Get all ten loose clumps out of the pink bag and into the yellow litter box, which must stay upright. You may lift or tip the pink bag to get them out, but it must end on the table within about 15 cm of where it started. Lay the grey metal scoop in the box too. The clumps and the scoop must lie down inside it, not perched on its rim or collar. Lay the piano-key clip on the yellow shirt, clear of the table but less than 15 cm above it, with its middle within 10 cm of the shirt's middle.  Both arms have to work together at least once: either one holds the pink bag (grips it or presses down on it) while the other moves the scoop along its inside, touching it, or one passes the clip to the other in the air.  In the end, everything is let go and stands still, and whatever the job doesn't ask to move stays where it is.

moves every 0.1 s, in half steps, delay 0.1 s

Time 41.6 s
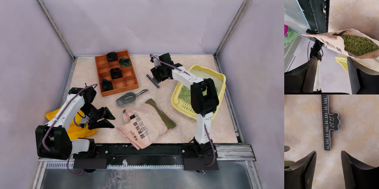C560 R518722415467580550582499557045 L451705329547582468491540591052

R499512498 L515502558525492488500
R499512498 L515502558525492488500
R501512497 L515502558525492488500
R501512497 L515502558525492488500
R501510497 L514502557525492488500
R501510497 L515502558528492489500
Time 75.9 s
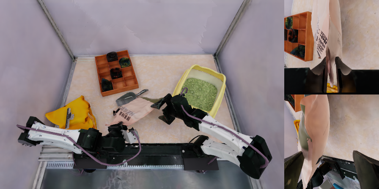C560 R511708351447565554549576458088 L468698327549550572531567432011

R469524518505496504500 L535482485493506479491
R481520506502496503460 L538486481491508480491
R495518496500498500460 L536486482491508480491
R505522488497498495460 L536486482491506480491
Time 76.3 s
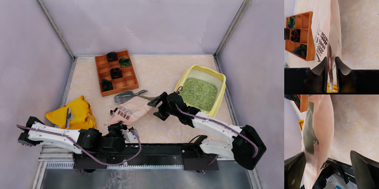C560 R505707356442558557545581462051 L468698327549549572530568433010

R512538481491498489460 L534486483490506478491
R515544478488498486460 L534486483490506478491
R518548476487498485462 L534486483490504478491
R518548476487498485462 L534486483490504478491
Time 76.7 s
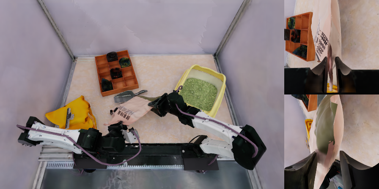C560 R504706356441557557544582464039 L468698327550549572530568433010

R518548476487498485462 L534486483490506478491
R518548476487498485490 L534486483490504478491
R518548476487498485490 L534486483490504478491
R502504478485492494490 L535474485483508482491
R483460482486486503490 L533460486477510483491
R470402483479480507490 L534430490466514485491
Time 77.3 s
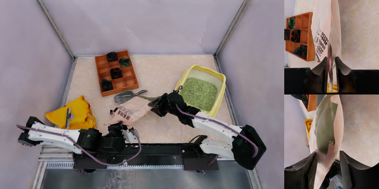C560 R505706356442559556545581462035 L468698327550550571530567432010

R454352484477472516466 L533404493455516486491
R457340481469472515468 L533382493452518484491
R461338476467474514469 L536378494453522483491
R467360470469476515472 L539400487461524483491
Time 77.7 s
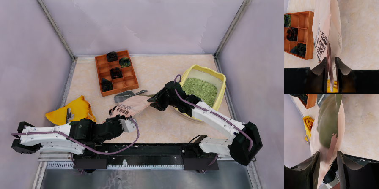C560 R503693359444570545550572452029 L467682331550559563535553423010

R469376462472478516472 L540418482466526485491
R471404457481480520472 L543452474474526487491
R474424457487482521474 L543470471481526488491
R474434466495486524480 L543480471488524486491
